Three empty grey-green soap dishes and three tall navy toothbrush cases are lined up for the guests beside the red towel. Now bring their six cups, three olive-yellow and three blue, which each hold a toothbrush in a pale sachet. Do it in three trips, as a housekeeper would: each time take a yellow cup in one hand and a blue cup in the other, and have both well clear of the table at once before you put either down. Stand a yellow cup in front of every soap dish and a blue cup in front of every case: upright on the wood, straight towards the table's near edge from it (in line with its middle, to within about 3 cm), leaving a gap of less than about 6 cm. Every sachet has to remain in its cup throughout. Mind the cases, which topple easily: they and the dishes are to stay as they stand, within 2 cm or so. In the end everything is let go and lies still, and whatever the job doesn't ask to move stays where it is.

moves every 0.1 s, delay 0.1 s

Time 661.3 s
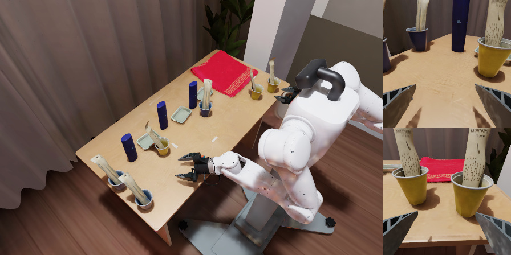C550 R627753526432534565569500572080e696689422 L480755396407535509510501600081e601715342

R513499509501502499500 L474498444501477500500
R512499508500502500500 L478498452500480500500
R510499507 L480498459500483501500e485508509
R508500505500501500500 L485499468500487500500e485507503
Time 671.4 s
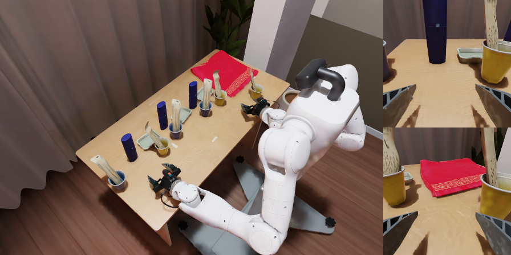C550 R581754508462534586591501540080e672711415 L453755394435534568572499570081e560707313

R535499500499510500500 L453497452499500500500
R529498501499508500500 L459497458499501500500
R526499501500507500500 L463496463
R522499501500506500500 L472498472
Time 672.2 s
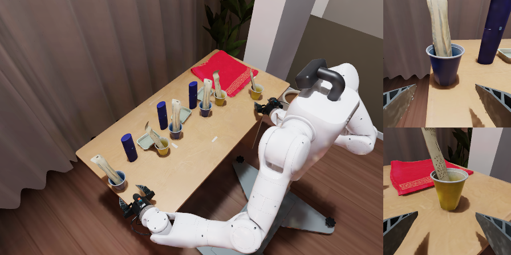C550 R599753509477535591597501524080e676705408 L429753368435534568572500569081e544702313

hold
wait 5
R499504512 L492504509
R497507525 L483508517499501500500
R495506535501501499500 L477506524
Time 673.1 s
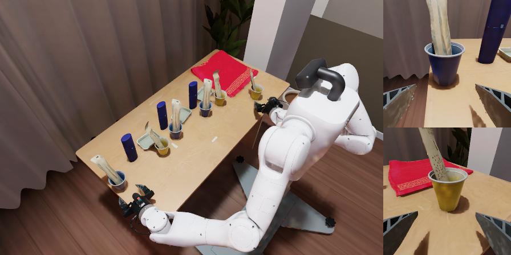C550 R599754512478535591597501523080e674706409 L428755370436535568573500569081e542702315

R493504538 L474503525
R491502538 L475501526
R492500537 L476500525
R493499529 L481498519
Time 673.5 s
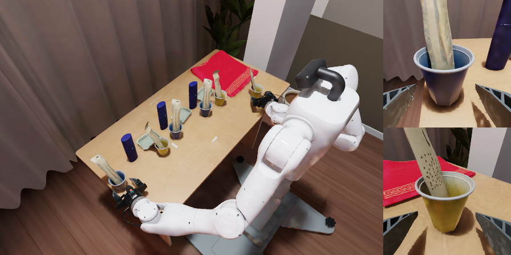C550 R597757526479536591597500523080e669713417 L418757380436535568573500568081e532704325

R495498522 L486497514
R497499511 L493499507
R499499505 L498500503
hold
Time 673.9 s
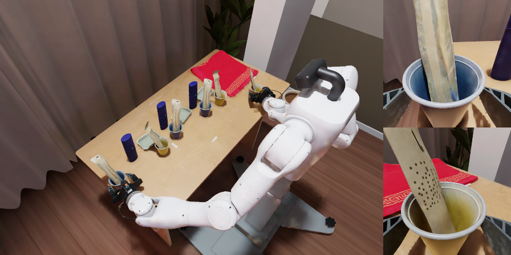C550 R595756533479535591597500522080e666716422 L414757385436535568573500568081e528704330

hold
hold
R500500500501499499468 L500500500500500500468
R500500500501500500468 L500500500500500500468
R500501500500500500481 L500500500500500500481
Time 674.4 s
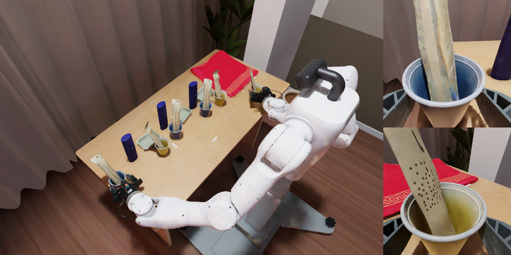C550 R595756533479534591597500523063e666716423 L414757385436535568573500568065e528704331

R500501499500500500491 L500500500500500500489
R500501499500500500491 L500500500500500500489
R500501499500500500491 L500500500500500500489
R497490497500499500490 L500492500
R493480494500497500490 L501485501
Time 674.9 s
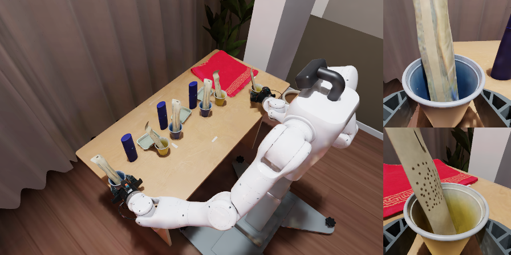C550 R595756533479534591597500523058e667715423 L414757385436535568573500568061e528704330

R482467488500494500490 L502474501500498501490
R474462481500491500490 L505469502500496501490
R467460477502488501490 L509466504500496501490
R465463474502487501490 L511467505500495500490
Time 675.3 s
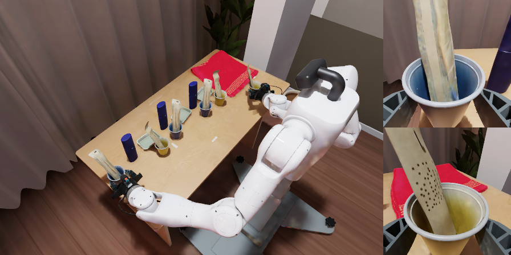C550 R587744527470535588595499533058e669714422 L415746386433535566570500571061e532703325

R467470475501488501490 L510470505500495500490
R470474478501489501490 L510473506500496501490
R475481482500491501490 L510479506500496500490
R478484485501493501490 L510482506501496500490
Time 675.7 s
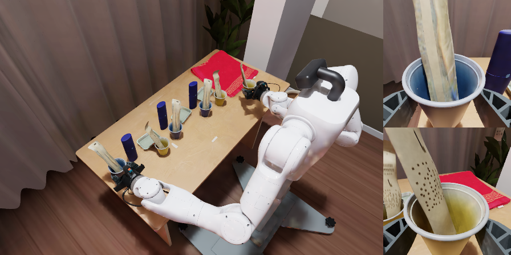C550 R574734517456535582588500548058e671713423 L418735388428535560565501576061e538704320

R488490493501496501490 L506490503
R496494498 L502497501
R500497501
R500497501
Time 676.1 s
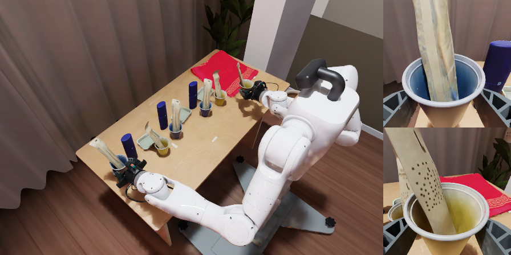C550 R570731514451535580585500552058e671713424 L420731389427534559563500578061e540705319

R500497501
R500498501
R500498501
R500498501
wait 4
R489501491500496500490 L505504503500497500490
R477503482500491500490 L510508505500494500490
R463506470500486500490 L517513511500492500490
R456507464500483499490 L520516513500490500490
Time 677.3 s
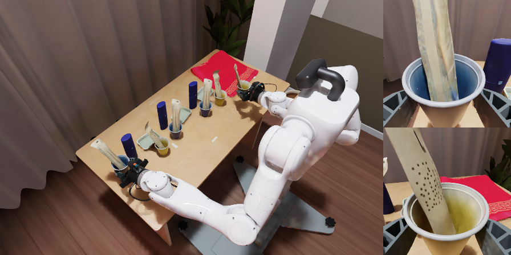C550 R564731509444534576581500559058e671714426 L422733390422534553557501582061e543707321

R452508461499482500490 L524518517501490499490
R451508461500482500490 L525518517501489499490
R450508461500482500490 L523518517500489500490
R450508461500481500490 L522518517500491500490
